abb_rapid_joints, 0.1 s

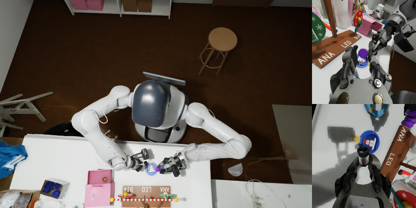R joints -131 71 124 -106 -36 -27 -11, 370 -9 57, -3 55 -84, 75 56 34, 28. L joints -43 -32 81 -134 -5 3 48, 362 110 127, 64 -76 -11, -70 -64 30, 27. Camera 328 77 1340, -31 -8 -95, -25 97 0
T_ROB_R: MoveAbsJ [-130.8,71.3,123.5,-106.2,-35.6,-27.1,-11.3], vmax, fine, tool0;
T_ROB_R: g_MoveTo 27.9;
T_ROB_L: MoveAbsJ [-43.4,-32.0,80.8,-133.9,-5.0,3.2,48.1], vmax, fine, tool0;
T_ROB_L: g_MoveTo 27.4;

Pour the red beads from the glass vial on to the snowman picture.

T_ROB_R: MoveAbsJ [-133.0,75.2,125.2,-99.7,-36.0,-29.7,-12.6], vmax, fine, tool0;
T_ROB_R: g_MoveTo 0.0;
T_ROB_L: MoveAbsJ [-51.6,-26.6,89.1,-132.7,-1.2,-1.7,45.6], vmax, fine, tool0;
T_ROB_L: g_MoveTo 0.0;
